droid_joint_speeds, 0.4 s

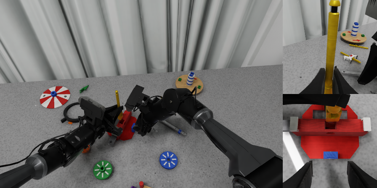R joints 23 104 -87 24 55 -52, 387 -62 68, 23 45 -87, 89 -46 0, 43. L joints -30 100 -57 23 -31 -21, 419 9 112, 74 -65 -19, -66 -75 3, 8. Camera 2 -30 654, 66 -7 -75, -10 -99 0

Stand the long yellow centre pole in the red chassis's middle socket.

[0.00, 0.00, 0.00, 0.00, 0.00, 0.00, 0.57, 0.01, 0.00, -0.01, 0.05, 0.00, -0.05, 1.00]
